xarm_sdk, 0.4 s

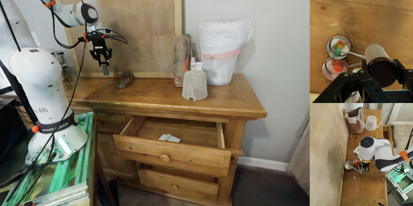R 204 423 159, -2 -1 -100, -89 46 2, 44. Camera 234 -586 355, 23 85 -47, 95 -31 -10
arm.set_servo_cartesian([203.8, 423.2, 159.2, 179.1, -0.9, -117.5])
arm.set_gripper_position(429)

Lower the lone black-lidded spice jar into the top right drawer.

arm.set_servo_cartesian([222.0, 355.2, 164.4, 180.1, 0.2, -120.3])
arm.set_gripper_position(45)
